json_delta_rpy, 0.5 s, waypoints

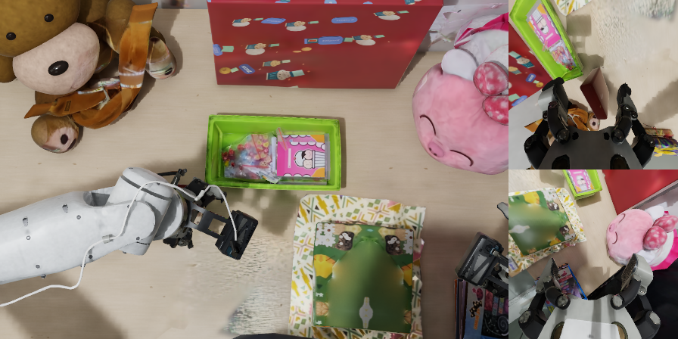R 370 -319 257, 54 45 -71, 84 -36 41, 120. L 369 137 194, 17 -26 -95, -90 34 -26, 88. Camera 189 26 1230, 25 3 -97, 11 -99 0

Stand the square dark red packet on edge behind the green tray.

{"right": {"rotation": {"roll": 0.0, "pitch": -0.1, "yaw": 0.1}}, "left": {"position": {"x": 41.8, "y": 82.2, "z": -19.4}, "rotation": {"roll": 13.4, "pitch": 8.7, "yaw": 21.5}, "grip": 0.65}}
